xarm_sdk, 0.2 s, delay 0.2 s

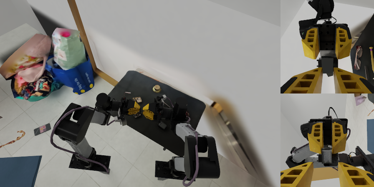R 245 -43 206, 5 100 -3, -16 -2 -99, 32. L 257 -2 201, -3 -100 2, -16 -2 -99, 13. Camera -100 -32 930, 53 3 -85, 9 -100 2
right.set_servo_cartesian([244.6, -43.0, 206.0, -91.6, 8.9, -2.9])
right.set_gripper_position(293)
left.set_servo_cartesian([256.7, -2.1, 200.9, -88.6, -9.0, 178.1])
left.set_gripper_position(121)

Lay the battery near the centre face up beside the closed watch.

right.set_servo_cartesian([243.5, -30.3, 204.3, -92.1, 9.8, -3.4])
right.set_gripper_position(282)
left.set_servo_cartesian([256.9, -1.7, 202.6, -88.6, -8.9, 178.3])
left.set_gripper_position(70)
